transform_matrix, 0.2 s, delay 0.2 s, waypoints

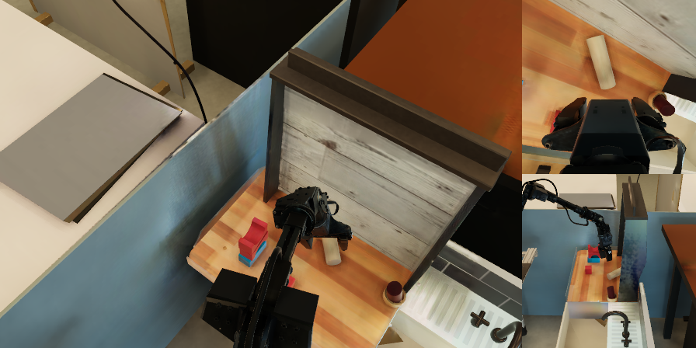R 384 93 105, 19 -23 -95, 44 -85 29, 55. Camera 35 -24 843, 44 34 -83, 60 -80 0
matrix: 0.879 0.437 0.189 0.384 0.473 -0.850 -0.233 0.093 0.059 0.294 -0.954 0.105; gripper: 0.055

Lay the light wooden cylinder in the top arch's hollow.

matrix: 0.832 0.549 0.085 0.401 0.555 -0.824 -0.113 0.077 0.008 0.141 -0.990 0.075; gripper: 0.056
